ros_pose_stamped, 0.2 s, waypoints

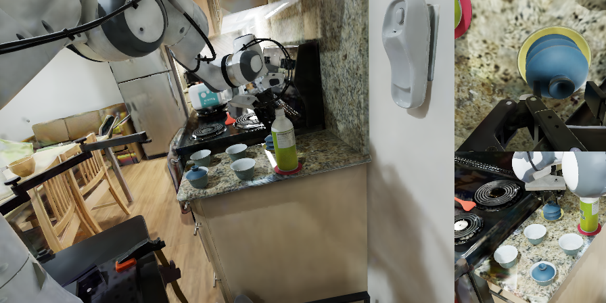R 735 318 73, 15 -1 -99, 1 100 0, 51. Camera 229 -386 393, 36 85 -38, 85 -47 -23
pose: {position: {x: 0.7353, y: 0.3184, z: 0.0734}, orientation: {x: 0.005, y: 0.997, z: -0.003, w: 0.073}}
gripper: {position: 0.0509}

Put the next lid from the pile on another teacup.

pose: {position: {x: 0.7314, y: 0.3157, z: 0.0759}, orientation: {x: 0.003, y: 0.997, z: -0.001, w: 0.073}}
gripper: {position: 0.0504}
